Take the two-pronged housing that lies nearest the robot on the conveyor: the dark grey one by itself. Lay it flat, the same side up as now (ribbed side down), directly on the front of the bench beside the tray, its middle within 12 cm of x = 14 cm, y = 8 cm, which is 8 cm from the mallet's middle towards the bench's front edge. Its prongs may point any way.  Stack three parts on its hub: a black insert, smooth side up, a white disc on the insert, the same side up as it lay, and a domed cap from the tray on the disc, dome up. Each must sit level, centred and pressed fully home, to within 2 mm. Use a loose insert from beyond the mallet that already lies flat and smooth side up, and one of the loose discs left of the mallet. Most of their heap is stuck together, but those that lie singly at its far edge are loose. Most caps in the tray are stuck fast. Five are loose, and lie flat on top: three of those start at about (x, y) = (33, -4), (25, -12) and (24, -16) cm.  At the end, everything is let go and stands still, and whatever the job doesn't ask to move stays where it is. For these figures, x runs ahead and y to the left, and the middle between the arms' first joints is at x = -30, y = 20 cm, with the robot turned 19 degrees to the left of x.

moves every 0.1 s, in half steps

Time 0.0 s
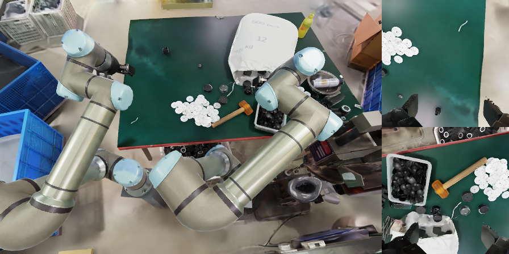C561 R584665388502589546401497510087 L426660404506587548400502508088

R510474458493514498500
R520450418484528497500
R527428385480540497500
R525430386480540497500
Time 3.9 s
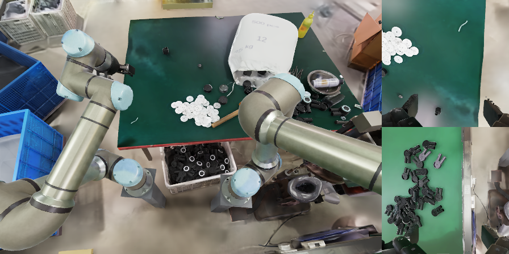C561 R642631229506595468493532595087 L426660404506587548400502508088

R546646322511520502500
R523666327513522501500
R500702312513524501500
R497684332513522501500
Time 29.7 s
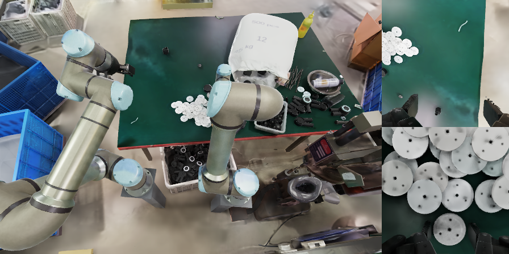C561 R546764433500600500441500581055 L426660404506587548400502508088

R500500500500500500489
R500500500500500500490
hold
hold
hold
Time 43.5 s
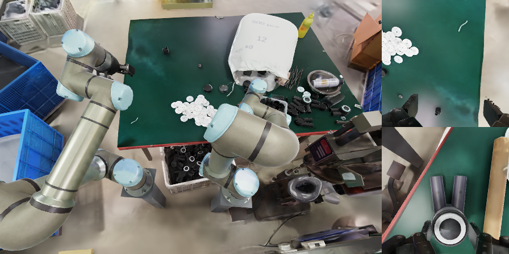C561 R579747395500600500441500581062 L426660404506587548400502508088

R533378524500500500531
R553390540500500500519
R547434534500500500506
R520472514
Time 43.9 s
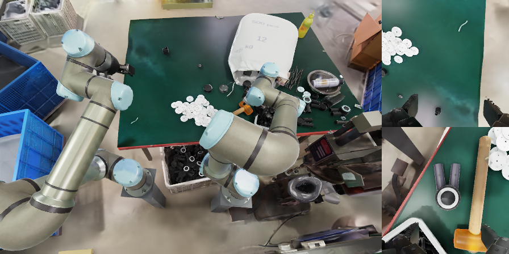C561 R586730400500600500441500581087 L426660404506587548400502508088

hold
hold
hold
hold
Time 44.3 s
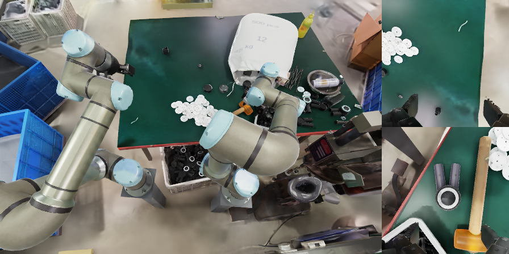C561 R586730400500600500441500581087 L426660404506587548400502508088

hold
hold
hold
hold
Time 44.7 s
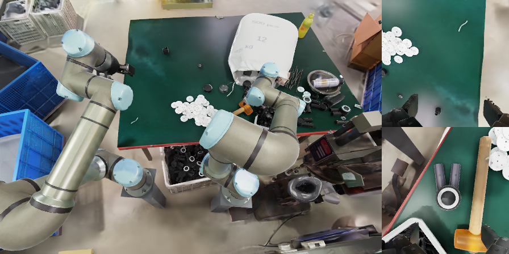C561 R586730400500600500441500581087 L426660404506587548400502508088

hold
hold
hold
hold
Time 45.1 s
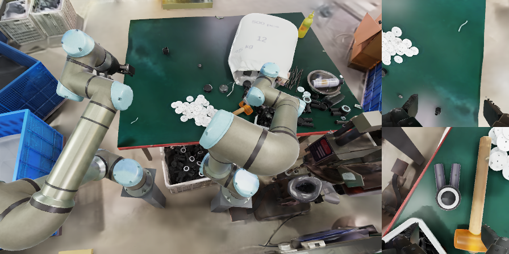C561 R586730400500600500441500581087 L426660404506587548400502508088

done
